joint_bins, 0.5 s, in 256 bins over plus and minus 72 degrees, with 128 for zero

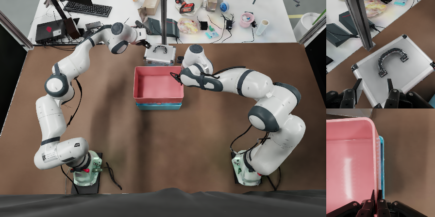R joints 41 18 -2 -108 8 130 34, 484 -105 209, -1 12 -99, 0 -99 -12, 4. L joints 19 72 -82 -75 78 127 -11, 762 130 270, 42 -38 -83, -70 -71 -2, 46. Camera -143 13 1315, 37 1 -93, 0 -100 -1

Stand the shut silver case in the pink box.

128 129 128 128 128 129 128 0 114 137 132 147 128 131 135 96
